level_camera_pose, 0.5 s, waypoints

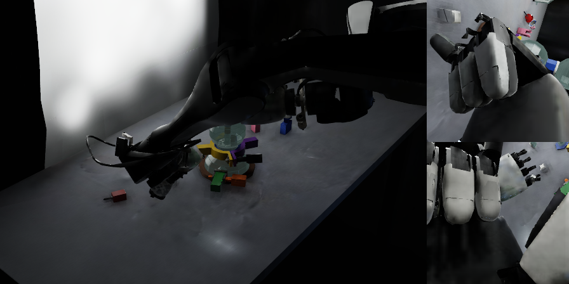R 56 465 1018, -30 49 82, 93 -3 36, 76, tips 40 126 70, 44 22 78, 27 74 5, 40 74 -9, 51 73 -27. L -105 694 985, 10 100 2, 50 -7 86, 31, tips 35 -102 69, 35 -44 71, 12 -75 5, 24 -76 -10, 38 -77 -26. Camera 737, 0 51 86, 100 0 0
R514616504470549582593497536076t500500500i500500500m500500500r500500500l500500500 L474674496510600502550493586031t500500500i500500500m500500500r500500500l500500500

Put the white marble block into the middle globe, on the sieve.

R514616504470549582593497536081 L477673511504600505554494584037i500499500
